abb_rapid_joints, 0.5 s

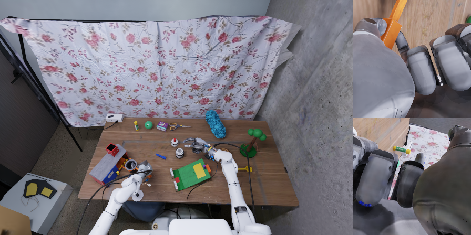R joints -41 -11 -7 -91 7 -22 44, 595 3 217, -20 98 -6, -82 -13 56, 47, tips -62 -140 231, -59 -196 231, -26 -143 131, -7 -150 124, 12 -154 121. L joints 75 46 -3 -127 90 -27 -30, 467 296 73, 34 54 -77, 87 -48 5, 15, tips -50 153 224, -51 177 225, -20 146 129, -1 149 124, 18 153 119. Camera -65 66 1251, 66 -1 -75, 0 -100 0
T_ROB_R: MoveAbsJ [-41.5,-11.1,-6.8,-91.1,7.3,-22.1,43.7], vmax, fine, tool0;
T_ROB_R: g_MoveTo 46.7;
T_ROB_R: Set_thumb [-61.5,-140.0,231.3];
T_ROB_R: Set_index [-59.2,-196.1,231.3];
T_ROB_R: Set_middle [-25.6,-142.5,130.8];
T_ROB_R: Set_ring [-6.9,-150.3,123.8];
T_ROB_R: Set_little [12.2,-154.4,120.7];
T_ROB_L: MoveAbsJ [74.9,46.4,-2.7,-126.6,89.6,-27.3,-29.9], vmax, fine, tool0;
T_ROB_L: g_MoveTo 14.8;
T_ROB_L: Set_thumb [-50.4,152.7,224.0];
T_ROB_L: Set_index [-51.4,177.0,225.2];
T_ROB_L: Set_middle [-20.4,145.7,129.2];
T_ROB_L: Set_ring [-1.1,148.9,123.6];
T_ROB_L: Set_little [18.0,153.4,118.6];

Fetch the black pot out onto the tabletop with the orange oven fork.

T_ROB_R: g_MoveTo 48.4;
T_ROB_R: Set_thumb [-61.3,-140.8,231.2];
T_ROB_R: Set_index [-58.9,-195.3,231.2];
T_ROB_R: Set_middle [-25.6,-142.5,130.9];
T_ROB_R: Set_ring [-6.9,-150.4,123.7];
T_ROB_L: MoveAbsJ [75.5,44.5,1.1,-125.7,94.0,-24.8,-28.6], vmax, fine, tool0;
T_ROB_L: g_MoveTo 0.0;
T_ROB_L: Set_index [-51.3,176.8,225.1];
